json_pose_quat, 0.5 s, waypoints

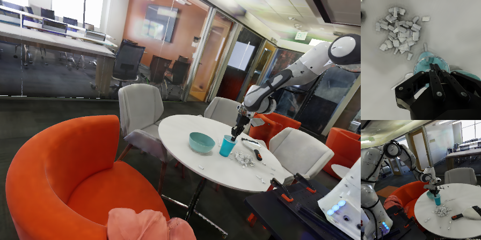R 577 -30 128, -2 2 -100, -26 97 2, 8. Camera -75 892 558, 75 -56 -37, -48 -83 30
{"arm": {"position": [0.577, -0.030, 0.128], "rotation": [0.007, 0.131, -0.991, -0.009], "gripper": 0.008}}

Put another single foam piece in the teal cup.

{"arm": {"position": [0.590, -0.030, 0.102], "rotation": [0.003, 0.134, -0.991, 0.002], "gripper": 0.000}}
